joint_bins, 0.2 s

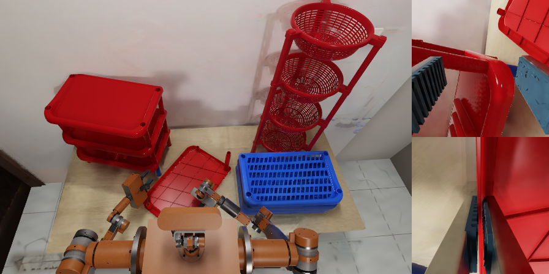R joints 129 -97 -143 -75 12 104 -92, 367 -63 28, 21 -15 -97, 59 81 0, 3. L joints -65 -76 116 -135 5 36 65, 438 258 229, 85 -42 -32, -41 -16 -90, 56. Camera -127 -26 1444, 56 -2 -83, -1 -100 2

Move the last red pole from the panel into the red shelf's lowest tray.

128 128 128 128 128 128 128 0 108 118 164 140 168 151 146 161
